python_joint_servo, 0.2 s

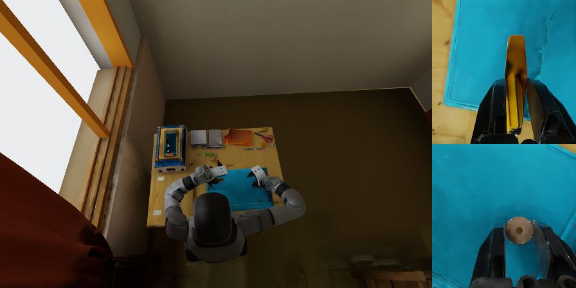R joints -41 -83 59 -6 79 36 5, 254 -234 33, 36 23 -91, 49 -87 -3, 22. L joints -64 21 -53 -1 -13 78 -48, 268 -23 52, 4 -37 -93, -98 -18 3, 17. Camera -141 3 1169, 49 -3 -87, -6 -100 0
right.servo_j([-0.710, -1.443, 1.029, -0.111, 1.383, 0.622, 0.087])
right.gripper.move(0.022)
left.servo_j([-1.120, 0.371, -0.933, -0.009, -0.231, 1.353, -0.835])
left.gripper.move(0.017)

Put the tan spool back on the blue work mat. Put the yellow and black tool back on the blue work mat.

right.servo_j([-0.683, -1.390, 1.045, -0.065, 1.320, 0.533, 0.086])
right.gripper.move(0.009)
left.servo_j([-1.113, 0.293, -0.961, 0.164, -0.199, 1.235, -0.798])
left.gripper.move(0.002)
